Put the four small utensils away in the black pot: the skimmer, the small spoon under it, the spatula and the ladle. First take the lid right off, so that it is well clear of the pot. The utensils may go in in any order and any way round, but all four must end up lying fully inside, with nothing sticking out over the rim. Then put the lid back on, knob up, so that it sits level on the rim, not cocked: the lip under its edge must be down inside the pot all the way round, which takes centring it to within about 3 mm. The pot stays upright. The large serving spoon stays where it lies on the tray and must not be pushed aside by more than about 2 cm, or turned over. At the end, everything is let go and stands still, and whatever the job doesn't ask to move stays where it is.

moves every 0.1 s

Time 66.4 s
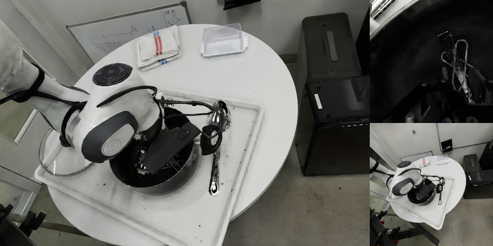C553 R456649324500600500423500436033e421487281

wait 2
R499491502
R500481504
R500468510499501499500
R500459514498502499500
R500454520497504498500
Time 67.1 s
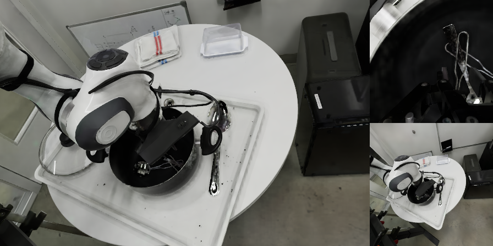C553 R456641328499600500423499436033e418482280

R499454523496506497500
R500457526496507497491
R501461528495507496491
R503467532495508496493
R506471537495508496500
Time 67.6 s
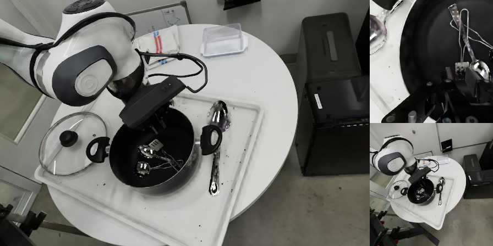C553 R454625338501600495420498440024e409472282

R508478542495509496500
R510483545495509495500
R512492548495509495500
R513500550495508495500
R513513551495508495500
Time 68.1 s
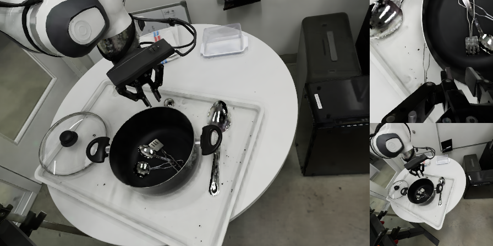C553 R453615354503599490415497447024e403473286

R514525551495508494500
R514539546496507494500
R514549541496506494500
R513558531497505495500
R514559524497504495500
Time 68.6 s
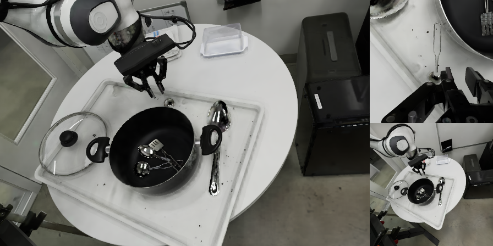C553 R452625366504599486413497451024e402487294

R514548517498503495500
R514542513499503495500
R513536510499503495500
R512532509499502496500
R511529508499502496500
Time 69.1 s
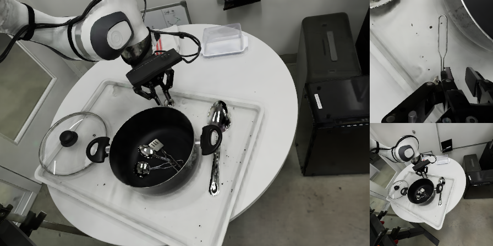C553 R453637369504599485412497453024e404499298

R511527507500502496500
R510524506500502496500
R510522506500502496500
R510521506500502496500
R510521506500502496500
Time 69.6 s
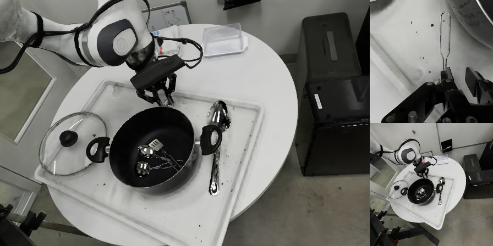C553 R453642369504599484412496452024e404503298

R510522505500502496500
R509519505500502496500
R509517505500502496500
R509514505500502496500
R509512505500502496500
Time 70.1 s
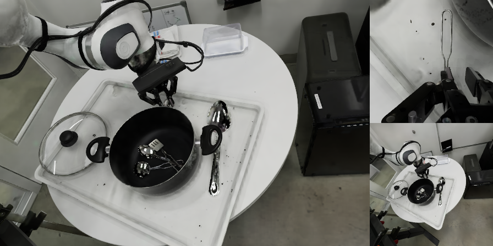C553 R453644369505599484412496453024e404506299

R509511504500502496500
R509511504500502496500
R508510503500501496500
R507507502500500497500
R505504502
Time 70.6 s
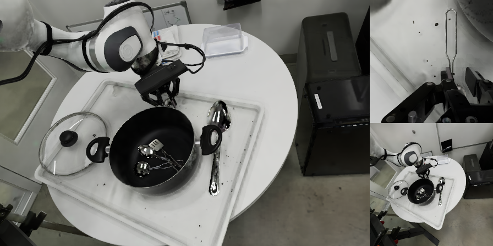C553 R454647370506599484411498454024e404509299

R504501502
R502498501
R501498500
R500498500
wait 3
R499499499
R499499498
R499499498
R499499498
R499499498
R499499498
R499499498
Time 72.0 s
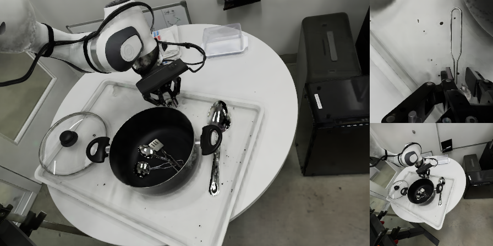C553 R455647371508598484411500454024e404510299

R499499498
R499498499
R499498499
R500498500
R500498500
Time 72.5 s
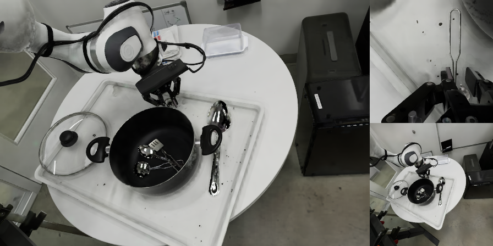C553 R455647370508598484411500454024e404510299

hold
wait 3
R501504500500498500500
R502506501500496500500
R502509501500496500500
R502511502
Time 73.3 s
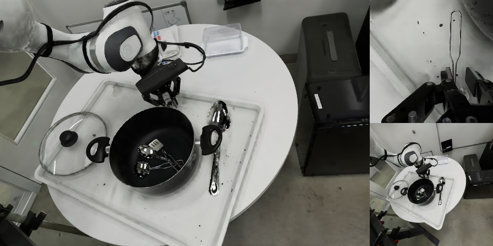C553 R455647370508598484412500453024e404509299

R501513503
R501514503
R502514504
R502513504
R502512505
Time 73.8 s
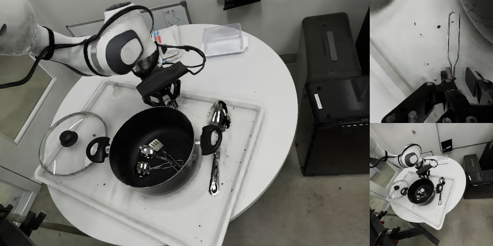C553 R455649369508598483412499452024e404510299

R502511505
R502510506
R503509506
R503509506
R503508506
R503508506
R503508506
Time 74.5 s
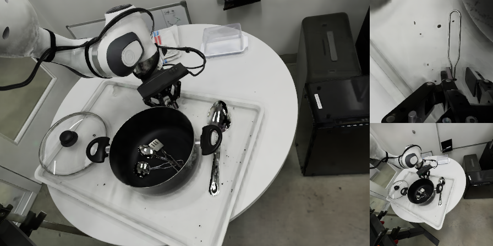C553 R455650369508598484413499451024e404511299

R502506505
R502504504
R501501503
hold
hold
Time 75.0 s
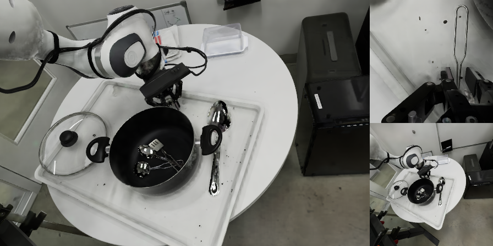C553 R456651371509599485413500451024e404514299

R499501498
R499501498
R499501498499500500475
R499501498499500500475
R499501498499501500478
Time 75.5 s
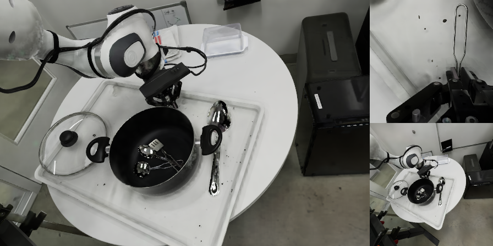C553 R455651371508599485413500450008e404514299

R499498497499501500489
R500498497499501500495
R500498497499501500495
R500498497499501500495
R500498497
R500498497
R500498497
R500498497
R500497497499500500495
R500495497499499500495
R500495498499497500495
R500494499500495500495
R500493500500492500495
R500491500500491500495
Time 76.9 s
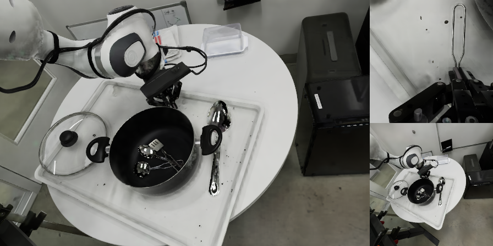C553 R456651370509598485415500448005e405514299

R500489501500490500495
R499486502501489500495
R500478503501492500495
R500472502501494501495
R503460501501496501495
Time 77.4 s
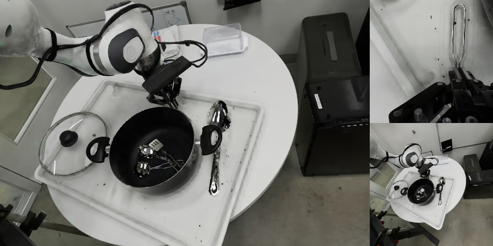C553 R457649371511598485419500441005e405512299

R505451499501497501495
R507445495
R506442492500499502495
R504443485499500502495
R501445480499501502495
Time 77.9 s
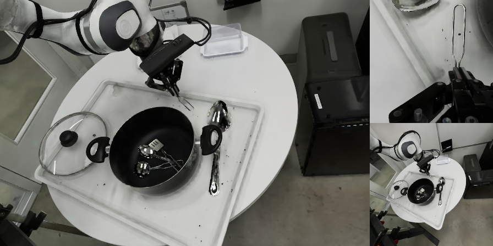C553 R463631371511598486419501442005e406499296

R495450470
R490455463500501502495
R484463454500502501495
R480469450501502501495
R478479448501502500495
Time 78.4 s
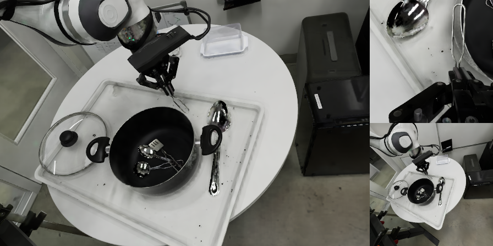C553 R463620359509598484416498445005e406484291

R476486446502503500495
R476494447502503499495
R476501448502504499495
R478509454502504498495
R479516459502504498495
